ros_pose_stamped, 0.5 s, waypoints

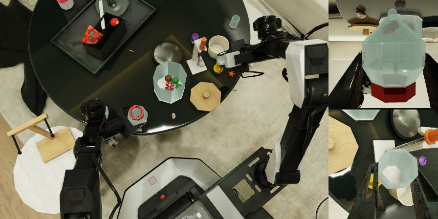R 395 -431 160, 56 49 -67, 83 -34 44, 31. L 423 -87 97, 1 -82 -58, 100 2 -1, 66. Camera 167 -18 992, 23 -17 -96, -59 -81 0
right_pose: {position: {x: 0.3954, y: -0.4314, z: 0.1600}, orientation: {x: -0.712, y: -0.573, z: -0.406, w: 0.020}}
right_gripper: {position: 0.0309}
left_pose: {position: {x: 0.4228, y: -0.0873, z: 0.0965}, orientation: {x: 0.619, y: 0.636, z: -0.325, w: 0.326}}
left_gripper: {position: 0.0659}

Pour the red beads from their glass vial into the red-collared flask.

right_pose: {position: {x: 0.3960, y: -0.5011, z: 0.1146}, orientation: {x: -0.786, y: -0.440, z: -0.421, w: 0.103}}
right_gripper: {position: 0.0179}
left_pose: {position: {x: 0.4227, y: -0.0873, z: 0.0961}, orientation: {x: 0.621, y: 0.634, z: -0.324, w: 0.327}}
left_gripper: {position: 0.0524}
